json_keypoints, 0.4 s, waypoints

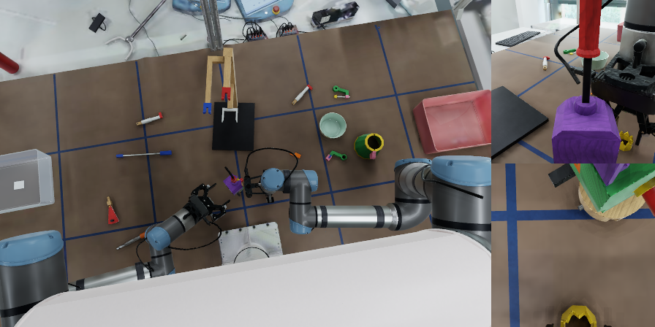R 268 -115 32, 0 0 -100, 100 -6 0, 48. L 271 73 157, 43 -76 -49, -87 -49 0, 81. Camera 155 -8 1347, 18 -3 -98, -18 -98 -1
{"right": {"points": [267.7, -115.2, 152.4, 234.0, -113.2, 32.4, 301.5, -117.3, 32.5]}, "left": {"points": [220.0, 164.7, 215.3, 227.0, 48.5, 157.0, 315.4, 98.3, 156.5]}}

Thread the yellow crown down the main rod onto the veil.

{"right": {"points": [268.1, -115.2, 134.5, 234.3, -113.2, 14.4, 302.3, -117.4, 14.5]}, "left": {"points": [220.0, 164.7, 215.2, 227.1, 48.5, 156.8, 315.2, 98.2, 156.4]}}
